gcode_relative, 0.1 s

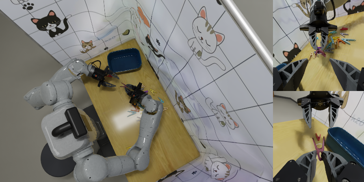R 337 145 98, -35 83 -43, 78 52 36, 14. L 285 204 126, 63 -66 -41, -77 -52 -37, 47. Camera 262 -144 1298, 10 19 -98, 89 -45 0

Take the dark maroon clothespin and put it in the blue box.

T1 G91 G1 X0.0 Y0.0 Z0.0 A0.0 B0.0 C0.0 S8.8
T2 G91 G1 X4.3 Y-6.2 Z-4.3 A0.1 B0.0 C0.1 S46.3
